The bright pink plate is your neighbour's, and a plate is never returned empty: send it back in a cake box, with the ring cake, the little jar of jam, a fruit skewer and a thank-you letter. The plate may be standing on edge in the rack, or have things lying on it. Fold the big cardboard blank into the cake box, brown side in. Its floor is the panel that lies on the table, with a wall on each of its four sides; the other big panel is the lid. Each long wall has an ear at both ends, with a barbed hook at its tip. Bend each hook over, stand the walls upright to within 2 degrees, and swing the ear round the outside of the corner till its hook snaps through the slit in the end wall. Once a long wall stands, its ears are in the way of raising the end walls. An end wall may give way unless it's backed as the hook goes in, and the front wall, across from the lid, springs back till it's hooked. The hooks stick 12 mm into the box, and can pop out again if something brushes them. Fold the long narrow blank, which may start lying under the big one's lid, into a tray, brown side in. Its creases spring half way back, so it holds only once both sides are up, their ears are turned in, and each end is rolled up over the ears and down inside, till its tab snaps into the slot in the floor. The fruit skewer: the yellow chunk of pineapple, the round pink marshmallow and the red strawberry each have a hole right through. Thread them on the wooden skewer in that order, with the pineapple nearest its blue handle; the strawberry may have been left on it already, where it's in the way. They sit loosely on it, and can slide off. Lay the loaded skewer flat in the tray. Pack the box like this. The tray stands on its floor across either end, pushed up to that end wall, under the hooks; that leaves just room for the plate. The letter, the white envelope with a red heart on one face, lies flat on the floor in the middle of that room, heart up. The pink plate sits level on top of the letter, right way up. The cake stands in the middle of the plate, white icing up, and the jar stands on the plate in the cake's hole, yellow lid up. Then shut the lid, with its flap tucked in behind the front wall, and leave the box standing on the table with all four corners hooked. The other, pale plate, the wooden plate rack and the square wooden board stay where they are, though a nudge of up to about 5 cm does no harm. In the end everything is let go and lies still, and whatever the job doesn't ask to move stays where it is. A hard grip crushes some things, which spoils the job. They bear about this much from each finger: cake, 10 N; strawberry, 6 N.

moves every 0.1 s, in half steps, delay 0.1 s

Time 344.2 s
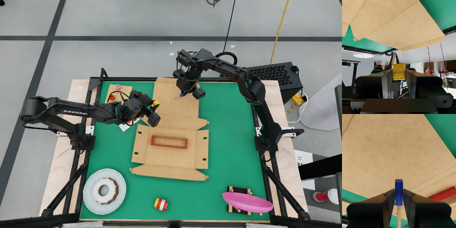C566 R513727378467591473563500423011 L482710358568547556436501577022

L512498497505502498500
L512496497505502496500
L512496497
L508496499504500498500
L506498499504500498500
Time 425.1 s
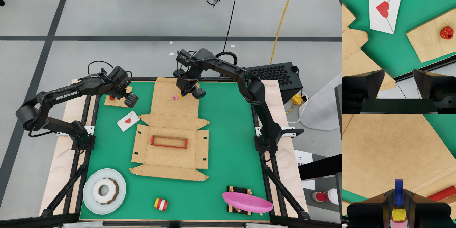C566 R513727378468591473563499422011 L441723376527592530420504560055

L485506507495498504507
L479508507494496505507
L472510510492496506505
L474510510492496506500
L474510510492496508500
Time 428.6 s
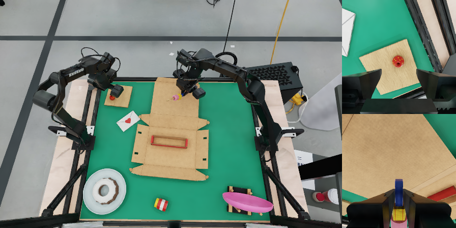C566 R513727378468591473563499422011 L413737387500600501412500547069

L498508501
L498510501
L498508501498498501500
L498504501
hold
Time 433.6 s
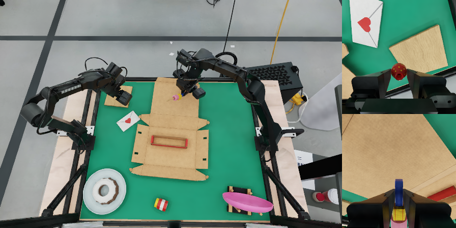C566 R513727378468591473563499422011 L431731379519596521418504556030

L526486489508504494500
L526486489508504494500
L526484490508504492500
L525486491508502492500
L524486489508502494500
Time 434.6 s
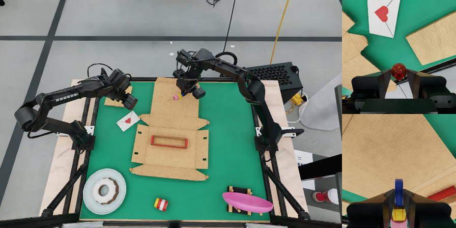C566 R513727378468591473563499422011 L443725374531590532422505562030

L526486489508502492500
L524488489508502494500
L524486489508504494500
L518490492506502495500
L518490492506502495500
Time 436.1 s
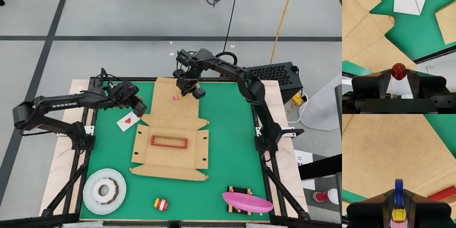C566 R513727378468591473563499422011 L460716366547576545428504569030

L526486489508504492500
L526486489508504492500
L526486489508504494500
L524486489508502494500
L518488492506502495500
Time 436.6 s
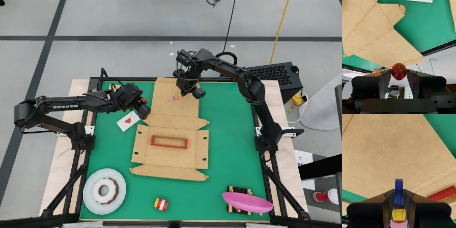C566 R513727378468591473563499422011 L466713363553570548430503572030

L518490492506502495500
L522488490508504492500
L526486489508504492500
L526486489508504492500
L526486490508502494500
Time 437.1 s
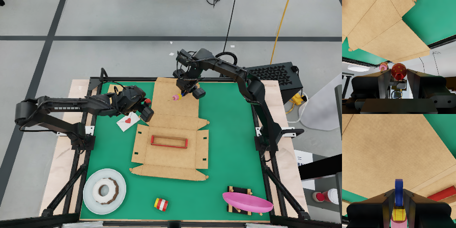C566 R513727378468591473563499422011 L472710361558564551432503574030

L526486490508502494500
L524486489508504494500
L518488492506504495500
L517492494505502496500
L520492496506502495500
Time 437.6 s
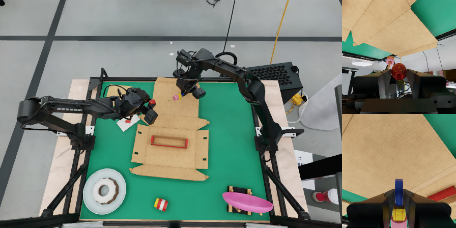C566 R513727378468591473563499422011 L477708359562558553434501575030

L522492495506502493500
L520494496505502496500
L516494497505502496500
L514494498505502496500
L514494496505502496500
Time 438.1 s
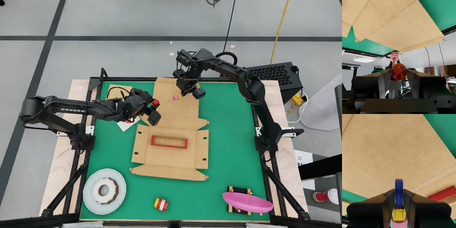C566 R513727378468591473563499422011 L482706358566553554436501577030

L512498497
L510498498504502498500
L512496497
L508496499
L508498503501500497500
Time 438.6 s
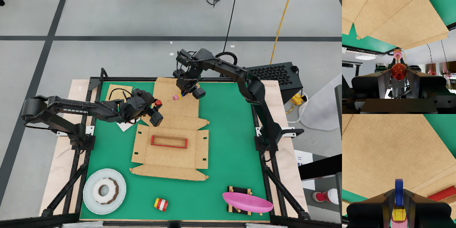C566 R513727378468591473563499422011 L484705357567551554437500578030

L506502504
L507504506
L506504504
L507504506
L509502505
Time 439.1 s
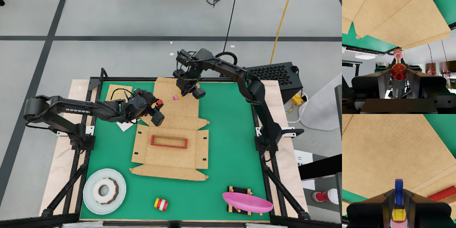C566 R513727378468591473563499422011 L486706358567550555437500578030

L509502505
L507502506
L507502506
L505502502
hold
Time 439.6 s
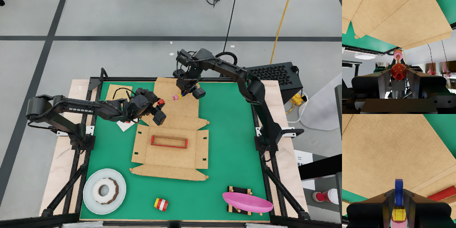C566 R513727378468591473563499422011 L487707359567550555437500577030

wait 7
L501502502
L503506503
L505504502
L503504503
L504504505
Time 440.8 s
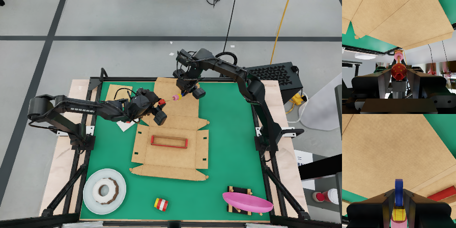C566 R513727378468591473563499422011 L488708359567550555437500578030

L507504506
L507502506
L504504505
L504504505
L507504506
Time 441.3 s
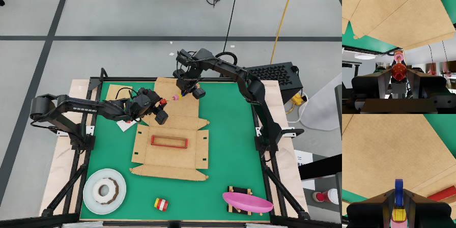C566 R513727378468591473563499422011 L489709361567550555437500578030

L506504504
L506504504
L506504504
L507504506
L504504505
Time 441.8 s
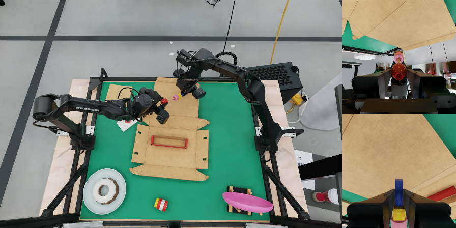C566 R513727378468591473563499422011 L491710362567550555437500578030

L504502505
L506502504
L507504506
L505502506
L504504505
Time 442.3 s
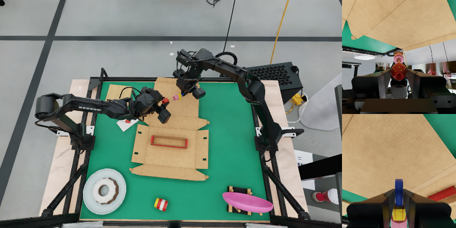C566 R513727378468591473563499422011 L492711363567550555437500578030

L506504504
L507504506
L507502506
L503502503
hold
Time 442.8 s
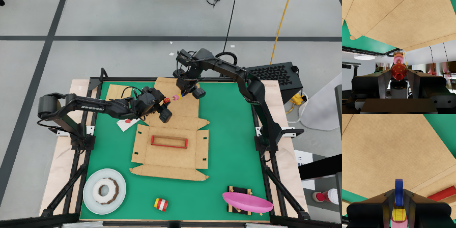C566 R513727378468591473563499422011 L493712364567550555437500578030

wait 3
L507506506
L514510511
L517512514
L518512516
L512508508502500499514
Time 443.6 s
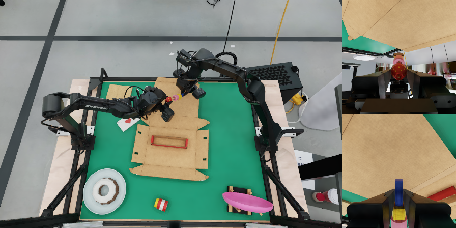C566 R513727378468591473563499422011 L497714366567550555437500578030

L503504503502500499514
L500502500500500500509
hold
hold
hold
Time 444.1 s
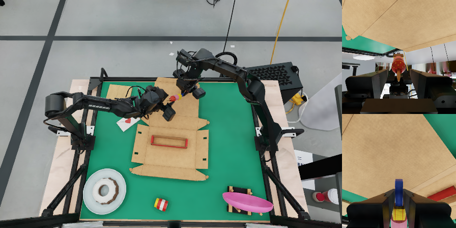C566 R513727378468591473563499422011 L497715367567550555437500578043

L492494492
L484488488
L479486483
L477486484
L477486484
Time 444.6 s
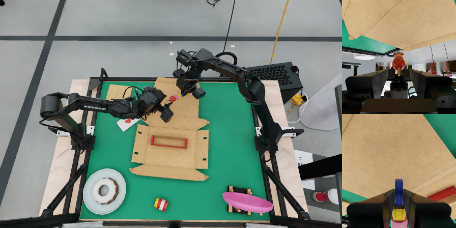C566 R513727378468591473563499422011 L494712364567550555437500578043

L477486484
L478486486
L480486485
R500502489501504497490 L481490487500502504500
R498504477502510495490 L484490488499506507500
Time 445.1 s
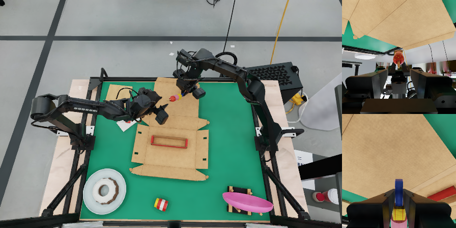C566 R513727377468591473563499422011 L489708360567550554437499578043

R498504470502512495490 L484494488497508508500
R499504472502512495490 L483492486497508508500
R499504474503512492490 L484492488497506508500
R497502473503512492490 L484492488499506507500
R498502470502510495490 L483498486497506508491
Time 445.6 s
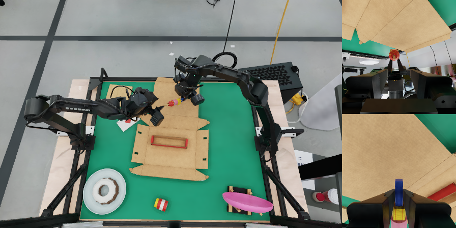C566 R512728370471593478554497416011 L485707357567556549442497582043

R499504472502510495490 L481502487498508510491
R499504472502512495490 L480504485498508510495
R499504472501512493490 L478504486498508510500
R498504470501512493490 L478504486498508510500
R499502472502512495490 L480506485498508510500
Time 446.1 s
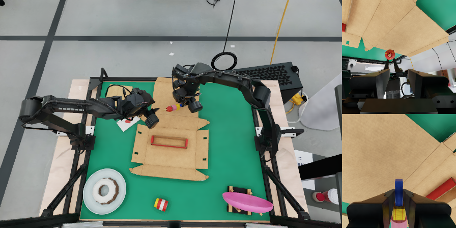C566 R512729363475595482547496412011 L480707353565562543448494585035

R499502474502512495490 L480508485498508510495
R499502472502510495490 L478508486497508508495
R498502470503510492490 L478508486495508509500
R499504472503512492490 L478510486496508511500
R499502472502512495490 L480510485498508510500
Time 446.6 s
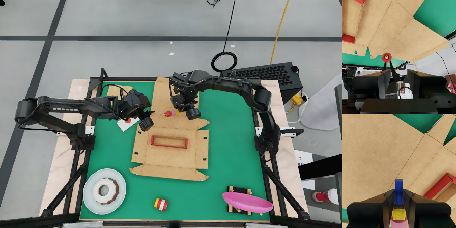C566 R511730355479597486538495408011 L474709350563569537455493589031

R499502472502512495490 L478508486498508510500
R497502473502512495490 L478510486498508510494
R498504470501510493490 L479508487498508510494
R499502472501512493490 L479508487498508510500
R499500472502512495490 L480508485498508510500
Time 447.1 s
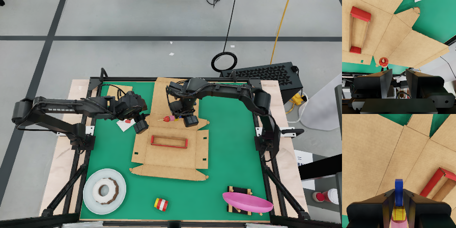C566 R511731348484598490529495404011 L469711346559574532462491592025

R499502472502512495490 L480510485498508510500
R499504472502510495490 L479510487497506508500
R496502471502510495490 L479510487495508509495
R497502473503512492490 L478510486496508511495
R499502472501512493490 L478508486498508510500
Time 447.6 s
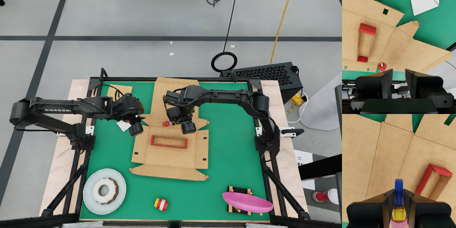C566 R510732341489599493519495402011 L464713343555580526469491595021

R499502472502512495490 L480508485498508510500
R499504472502512495490 L478508486498508510500
R499502472503510492490 L476510486498508510500
R498502470501510493490 L478508486497508508495
R497504473502512495490 L478510486496508511495
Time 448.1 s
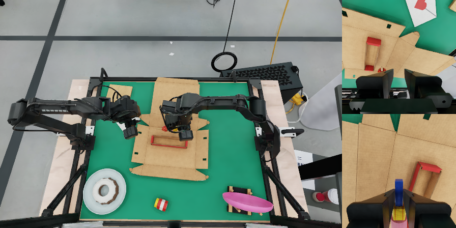C566 R510733334495600496510496401011 L459715339550584521475491597019

R496504471502512495490 L478510486496508511500
R498504470502512495490 L479508487498508510500
R498502470502510495490 L478510486498508510500
R497502473502510495490 L478510486498508510500
R498504475501510493490 L478510486496508511495
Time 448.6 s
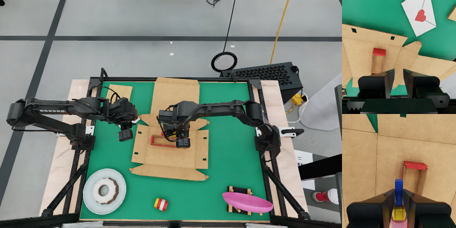C566 R510734326499600498500498400011 L454717336544589516483491598016

R498508477501510493490 L476510485496508511495
R498510477502510495490 L475510483496510511500
R498508477502510495490 L475510483499510512500
R498508477502510495490 L475512483497508512500
R498504486501508497490 L484508489497506508500
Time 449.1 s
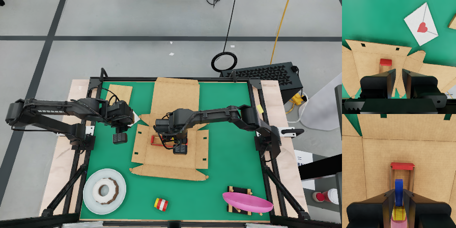C566 R509736320505600499492499400011 L448719332536593510492492599011

R498506495 L483506490497506508500
R497508499 L479506487497508508500
R500510500 L477508484497508508500
R500510500 L478510486497508508500
R500508500 L482508488498506510500
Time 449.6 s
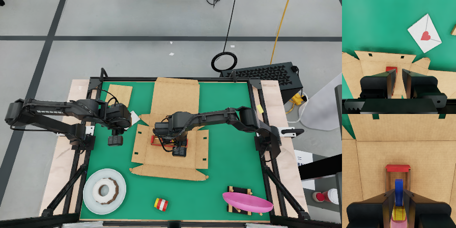C566 R509738319505600499490500401011 L443721329530595506498495600011

R498508501 L483508490497506508500
R498506501 L488506492498504505500
L488506492498504505489
L488504492498504505489
L488506492498504505500
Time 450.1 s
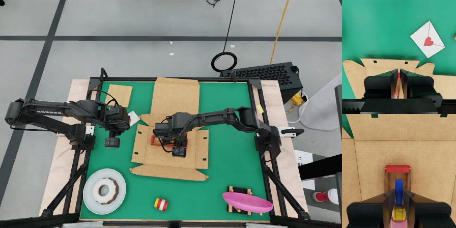C566 R509740319505600499490500401011 L440722327525597503502497600000

L489504494500504504500
L489504494500504504500
L491504495500504504500
L491504495
L491504495500502504500
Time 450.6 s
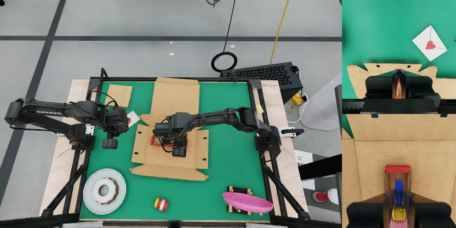C566 R509740319505600499490500401011 L438723326522597502505497600000

L491504495498502505500
L491504495
L491504495499502503500
L493504494500504504500
L491502495
